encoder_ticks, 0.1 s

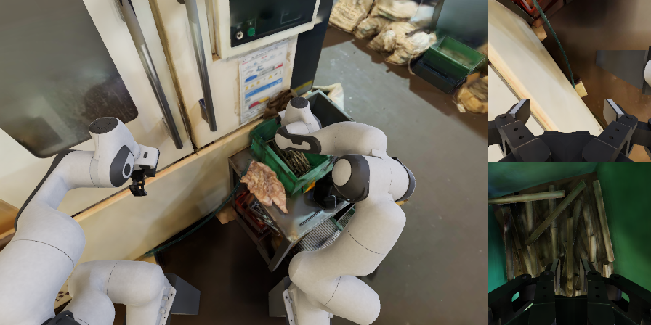R joints -30 36 38 -107 -33 137 -42, 655 -257 112, 9 -1 -100, 38 -92 5, 25. L joints -1 -41 1 -154 0 113 45, 331 304 314, 2 -1 -100, -100 0 -2, 85. Camera -84 -48 1138, 53 0 -85, 2 -100 1
1704,2453,2478,833,1675,3607,1565,25,2039,1576,2061,300,2046,3334,2560,85

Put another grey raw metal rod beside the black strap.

1714,2478,2466,844,1661,3621,1573,25,2039,1576,2061,300,2046,3334,2560,85
